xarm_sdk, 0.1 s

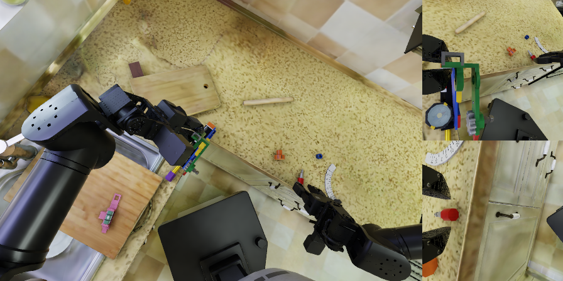R 189 -350 29, 39 -30 -87, 60 80 -1, 44. L 473 -17 214, -21 -58 -79, -46 77 -45, 6. Camera 363 79 799, 13 -20 -97, -36 -92 14
right.set_servo_cartesian([189.4, -349.6, 28.5, -179.4, 29.5, 143.7])
right.set_gripper_position(407)
left.set_servo_cartesian([473.0, -17.2, 213.6, -150.5, -25.4, -163.0])
left.set_gripper_position(55)

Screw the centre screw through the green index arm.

right.set_servo_cartesian([192.7, -350.0, 26.7, -179.6, 29.6, 143.7])
right.set_gripper_position(408)
left.set_gripper_position(0)
